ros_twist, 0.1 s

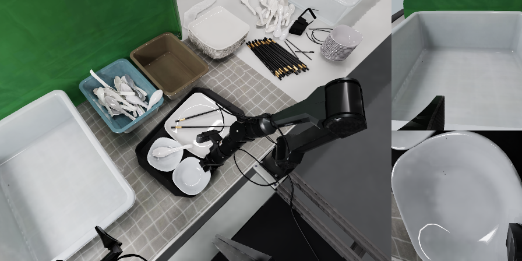R 149 -96 36, 10 50 -86, -17 -85 -51, 6. L 184 305 193, 98 3 -18, 3 -100 -2, 100. Camera 34 60 774, 31 -28 -91, -66 -75 0

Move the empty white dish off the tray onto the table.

right_twist: {linear: {x: 0.002, y: 0.003, z: 0.004}, angular: {x: 0.00, y: 0.00, z: 0.00}}
right_gripper: {position: 0.000}
left_twist: {linear: {x: 0.000, y: 0.000, z: 0.000}, angular: {x: 0.00, y: 0.00, z: 0.00}}
left_gripper: {position: 0.100}
